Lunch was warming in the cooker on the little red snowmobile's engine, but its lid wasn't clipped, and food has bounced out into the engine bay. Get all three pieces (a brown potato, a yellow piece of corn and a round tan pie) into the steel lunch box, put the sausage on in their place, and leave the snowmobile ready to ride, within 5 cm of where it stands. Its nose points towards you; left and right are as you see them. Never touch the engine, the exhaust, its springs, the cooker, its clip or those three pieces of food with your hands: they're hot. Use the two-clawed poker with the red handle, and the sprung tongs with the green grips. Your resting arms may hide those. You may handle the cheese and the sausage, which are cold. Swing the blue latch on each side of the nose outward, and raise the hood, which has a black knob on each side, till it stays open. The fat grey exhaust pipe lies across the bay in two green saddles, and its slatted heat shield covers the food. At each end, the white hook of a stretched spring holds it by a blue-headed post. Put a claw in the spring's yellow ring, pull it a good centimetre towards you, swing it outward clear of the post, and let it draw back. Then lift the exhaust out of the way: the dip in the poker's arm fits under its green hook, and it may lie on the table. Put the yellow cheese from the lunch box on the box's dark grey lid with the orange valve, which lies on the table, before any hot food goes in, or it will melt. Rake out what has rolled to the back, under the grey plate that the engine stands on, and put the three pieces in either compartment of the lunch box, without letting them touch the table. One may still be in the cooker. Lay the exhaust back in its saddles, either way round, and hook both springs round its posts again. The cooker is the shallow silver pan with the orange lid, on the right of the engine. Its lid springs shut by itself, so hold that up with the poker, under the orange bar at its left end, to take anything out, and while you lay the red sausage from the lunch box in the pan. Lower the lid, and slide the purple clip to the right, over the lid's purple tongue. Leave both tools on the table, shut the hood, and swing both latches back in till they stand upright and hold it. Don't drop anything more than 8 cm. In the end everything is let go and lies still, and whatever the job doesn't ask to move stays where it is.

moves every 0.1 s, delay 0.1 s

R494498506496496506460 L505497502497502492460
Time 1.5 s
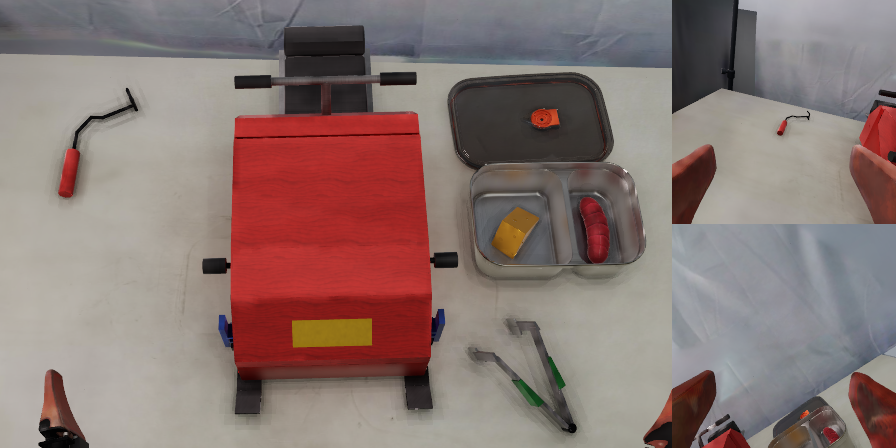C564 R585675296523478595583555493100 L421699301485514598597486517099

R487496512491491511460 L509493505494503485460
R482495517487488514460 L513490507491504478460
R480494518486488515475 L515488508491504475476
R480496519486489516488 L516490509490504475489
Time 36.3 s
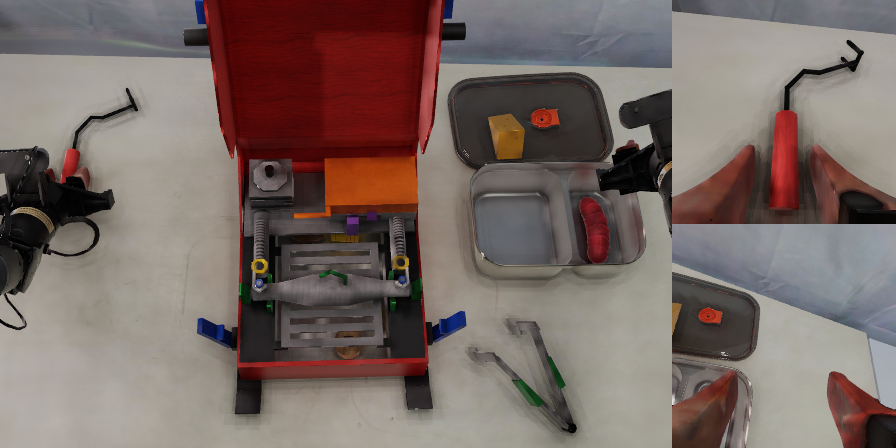C564 R595708375521561576592462505067 L409750389506558581600491499040

R488512464505487499500 L498496503501500502460
R482513465503486501500 L498496502501501501474
R485509475502489502500 L499497502500501501482
R482510475500489504500 L499497502500501501482
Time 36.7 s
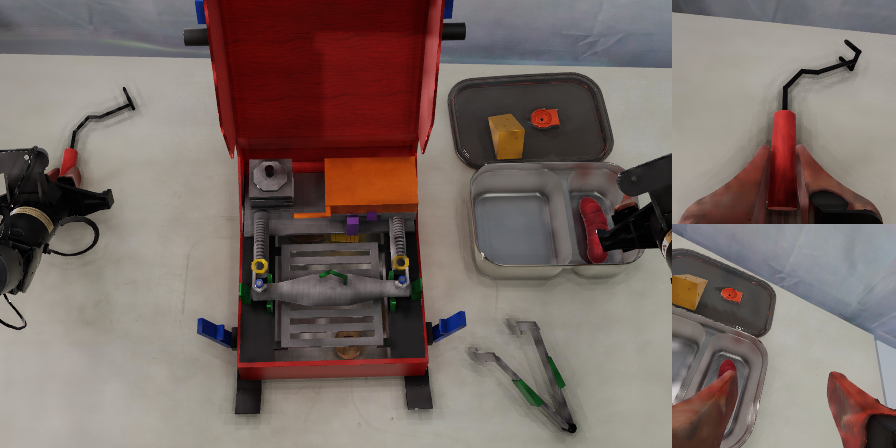C564 R593713363512558581590460515067 L409750389506558582600492499018

R478513472499489505500 L499496503501501501482
R475517466498489507500 L498496503
R480513474498491505500 L498496503
R480512474498492506500 L498496503
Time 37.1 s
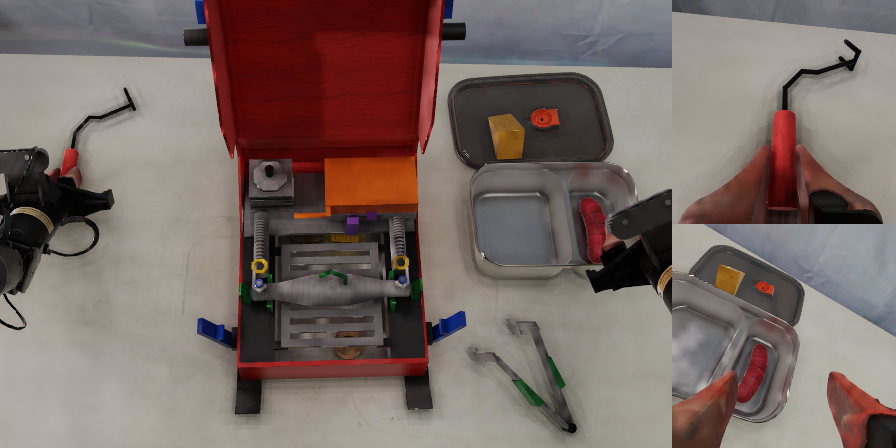C564 R586717354501559581590464525067 L409750389506558581600492499018

R479513471497491506500 L498496502
R475516465496490507500 L498496502
R480513473496492506500 L499497502
R479512472496493506500 L499497502
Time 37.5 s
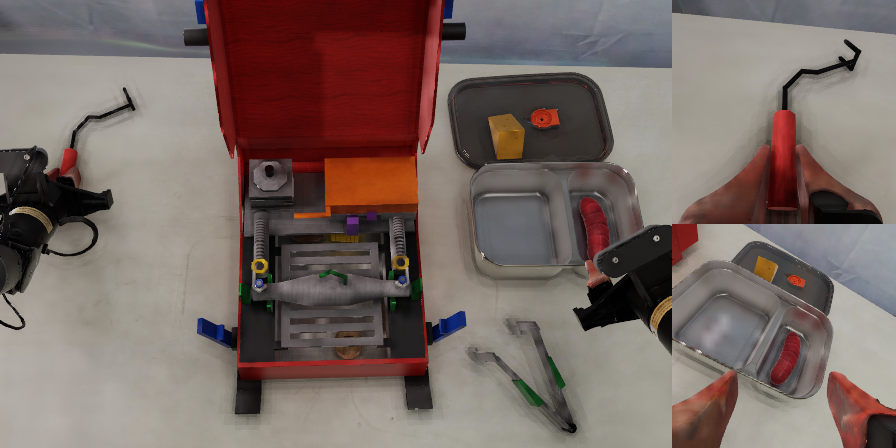C564 R580721345490562578589470535067 L408750389506558582600492499018

R478513469495492507500 L499497502
R475516463494491508500 L499497502
R480513471495493507500 L499497502
R479512470495493507500 L499497502
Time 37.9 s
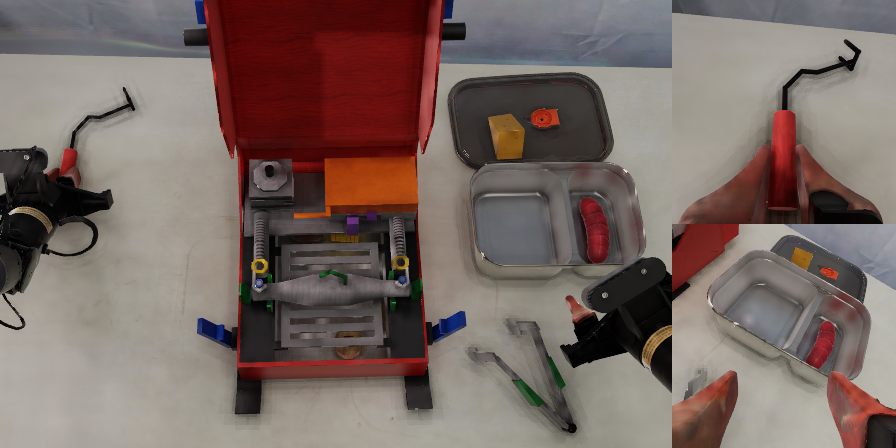C564 R574725336480565574587477543067 L408750389506558582600492499018

R478512467494493508500 L500497502
R475514462493492509500 L500498502
R480511470494494507500
R480511469494494507500
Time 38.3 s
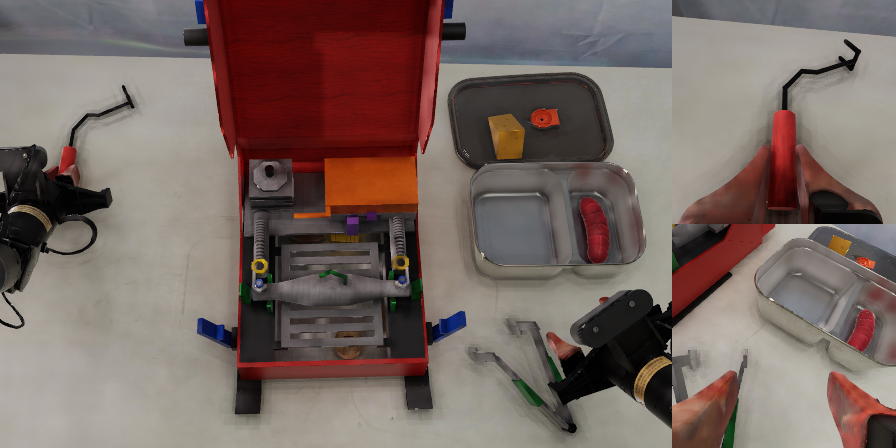C564 R568728326471567568585486550067 L408749390506557582600492498018

R479510467494494507500
R480510468494494507500
R483508474495495506500 L501491499
R487506481496496505500 L501483499
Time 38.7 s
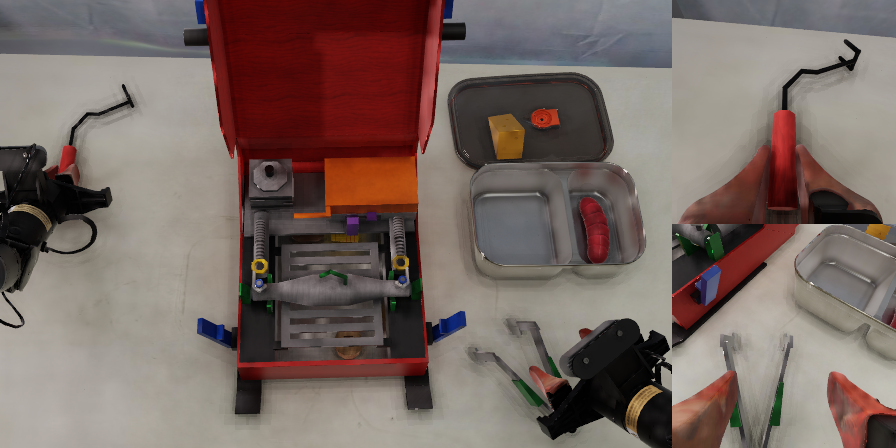C564 R562731318463569563583494556067 L408749390506557582600492498018

R490504485496498504500 L500479499499500501490
R493503488497498503500 L499478498
R495502491498499502500 L499481498
R495502493 L499484498
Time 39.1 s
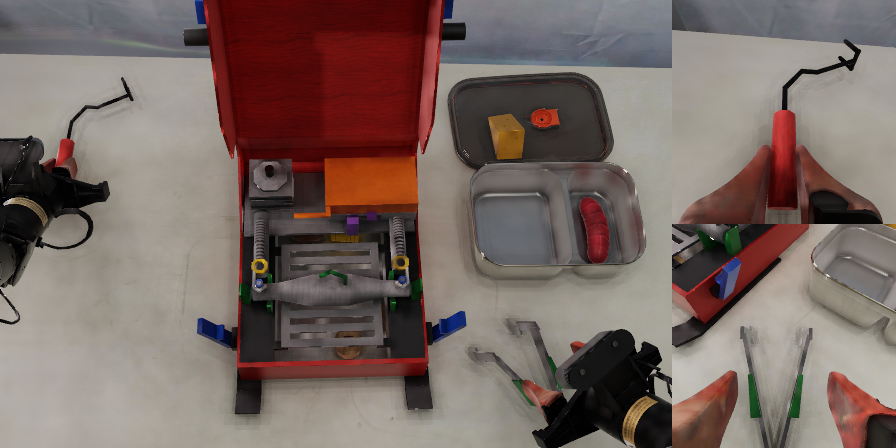C564 R560732315460569560582497558067 L409744390507557582600493497018

R496502494 L499488499
R496501496 L499492499
R497501499500500501500 L499494499
R497501499 L500497498
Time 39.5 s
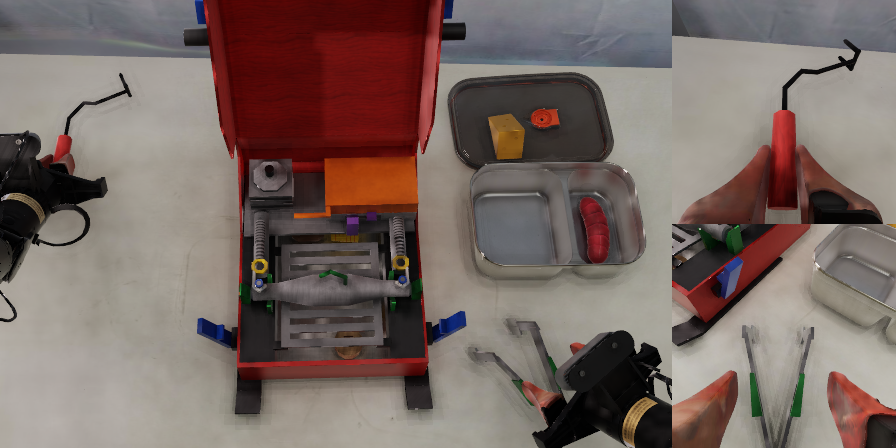C564 R560732314460569560582497558067 L409742390506557582600493497018

R497501498 L501500497499499500490
R498501497 L502501497
R498502497 L502501497
R498502497 L501501497
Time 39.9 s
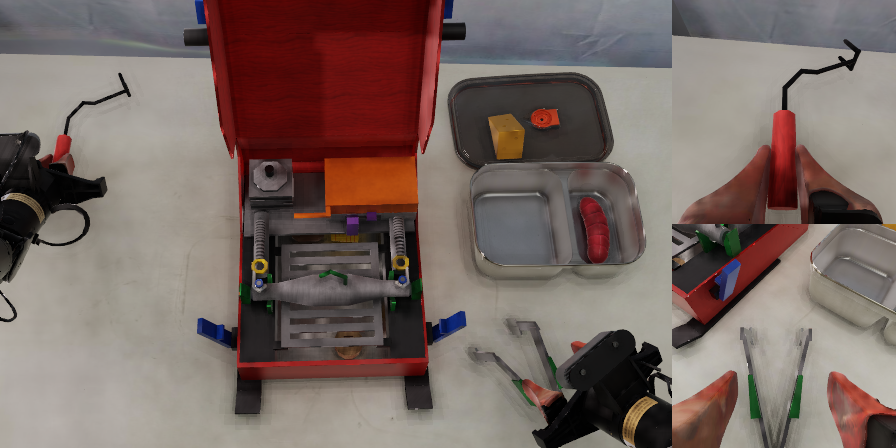C564 R560732315460569561582497557067 L408742390506557582600493498018

R497502497 L501500497
R497502497 L501501497
R497502497 L501501497
R498502497 L501500497
R498502497 L501501497
R498502497 L501501497
R498502497 L501500497
R497502497 L501501497
R498502497 L501500497
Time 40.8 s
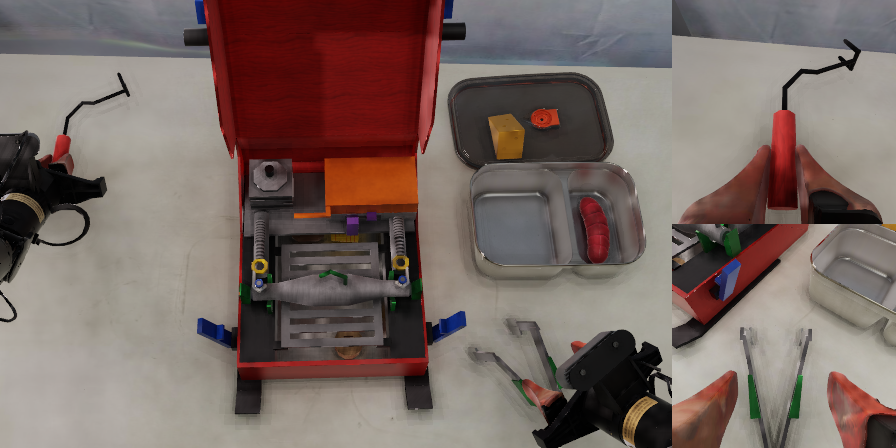C564 R560732315460569561582497557067 L408742390506557582600493498018

R498501498 L501500497
R498501498 L501501497
R498501498 L501501497
R498501498 L501501497
R498501498 L501501497
R498501498 L501501497
L501500497
L501499498
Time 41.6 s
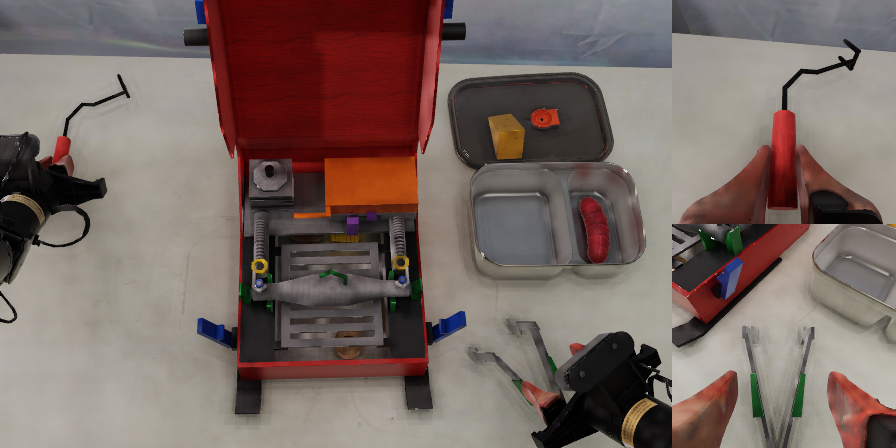C564 R560732314460569560582498557067 L408743389506558581600492498018

L501498499
L501498500
L501498500
hold
hold
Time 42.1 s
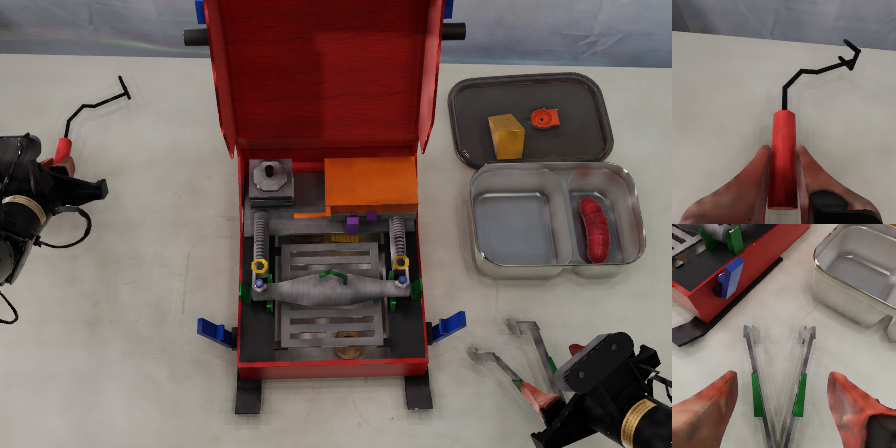C564 R560732314460569560582498557067 L409743389506558581600492499018

hold
hold
hold
hold
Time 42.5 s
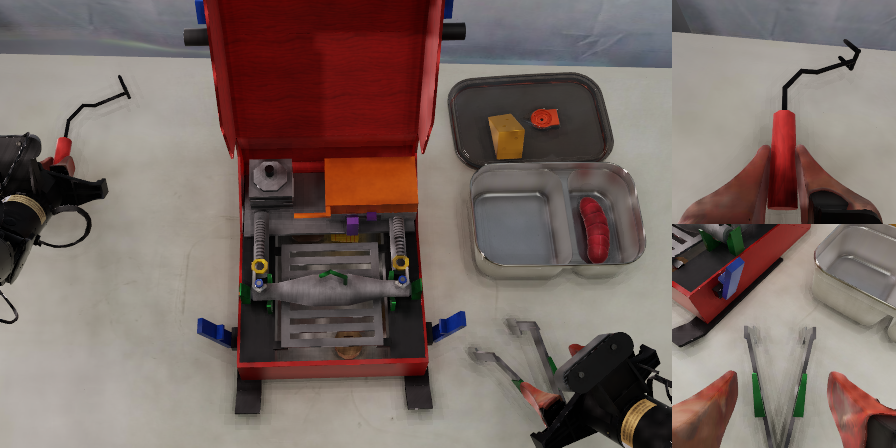C564 R560732314460569560582498557067 L409742389505558581600493499018

hold
L503482495497497498490
L507464490496493496490
L511454489498488490490
L514453490501485486490
L516463485500483483490
